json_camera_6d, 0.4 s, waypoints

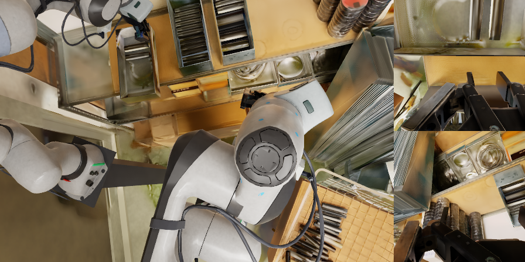R 186 -72 629, 31 -30 90, -93 -30 22, 87. L -177 -343 981, 17 22 96, -12 -96 24, 36. Camera 1505, -17 -16 -97
{"right": {"position": [0.186, -0.072, 0.629], "rotation": [-0.202, 0.906, 0.371, -0.929, -0.298, 0.221], "gripper": 0.087}, "left": {"position": [-0.177, -0.343, 0.981], "rotation": [-0.978, 0.155, 0.138, -0.119, -0.963, 0.241], "gripper": 0.036}}

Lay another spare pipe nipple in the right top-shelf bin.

{"right": {"position": [0.186, -0.072, 0.629], "rotation": [-0.202, 0.906, 0.371, -0.929, -0.298, 0.221], "gripper": 0.087}, "left": {"position": [-0.248, -0.319, 1.019], "rotation": [-0.978, 0.118, 0.170, -0.082, -0.976, 0.202], "gripper": 0.041}}
